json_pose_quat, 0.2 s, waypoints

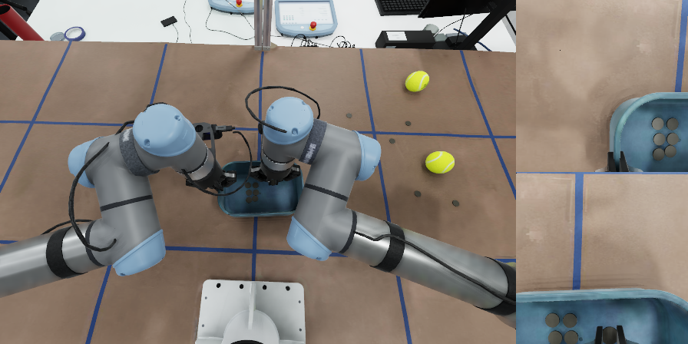R 401 -53 49, 0 0 -100, 4 -100 0, 18. L 372 99 68, 1 -11 -99, 7 -99 11, 7. Camera 199 -14 647, 36 1 -93, 3 -100 0
{"right": {"position": [0.401, -0.053, 0.049], "rotation": [0.002, 1.000, 0.020, -0.001], "gripper": 0.018}, "left": {"position": [0.372, 0.099, 0.068], "rotation": [0.053, 0.998, 0.034, 0.004], "gripper": 0.007}}

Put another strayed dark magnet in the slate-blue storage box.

{"right": {"position": [0.401, -0.055, 0.025], "rotation": [0.003, 1.000, 0.018, -0.002], "gripper": 0.000}, "left": {"rotation": [0.049, 0.998, 0.037, 0.001], "gripper": 0.000}}
